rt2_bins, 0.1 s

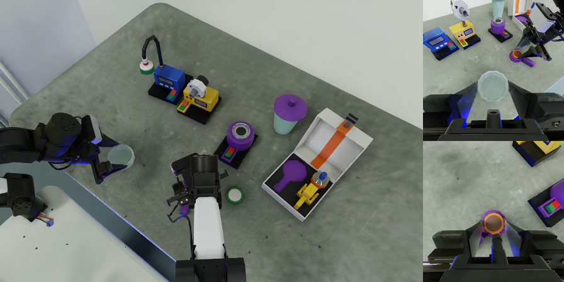R 308 -13 27, 25 46 -85, 89 -46 1, 45. L 232 169 110, 60 -35 -72, -51 -86 -1, 66. Camera 80 -241 821, 40 29 -87, 59 -81 0

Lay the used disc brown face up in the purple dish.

0 127 128 127 128 128 128 82 128 128 128 128 128 128 94
